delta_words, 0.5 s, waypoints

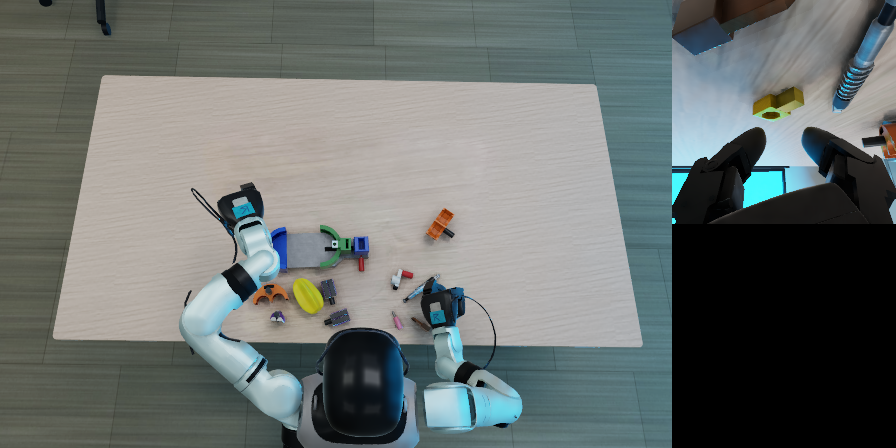R 295 1157 167, 52 76 39, -54 -7 84, 30, tips -11 64 126, -11 101 125, -47 42 56. L -166 944 298, -1 100 -1, -16 1 99, 94, tips 19 25 124, 20 136 130, 46 40 54. Camera 1200, 1 95 30, 100 -1 0

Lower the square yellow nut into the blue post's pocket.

R left 10 down 3 away 10 tipnear 6 cw 45 tipleft 10 close 3t500500500i500500500 L right 0 tipaway 0
